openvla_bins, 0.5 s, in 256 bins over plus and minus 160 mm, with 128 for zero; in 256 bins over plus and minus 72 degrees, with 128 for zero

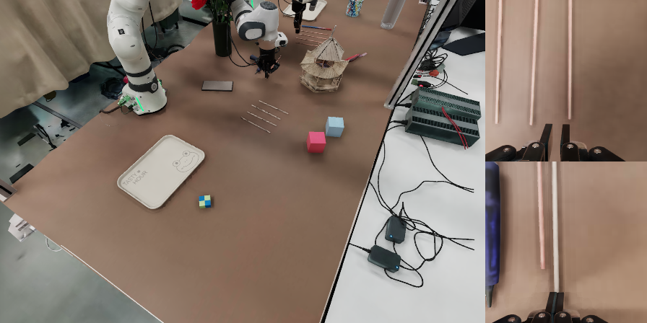R 126 -445 1352, 7 52 85, 88 38 -30, 3. L 316 -752 1502, 13 58 80, -32 79 -52, 13. Camera 858, -2 -58 -81

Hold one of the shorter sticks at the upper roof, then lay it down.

128 127 128 128 128 128 1 128 128 128 128 128 128 38
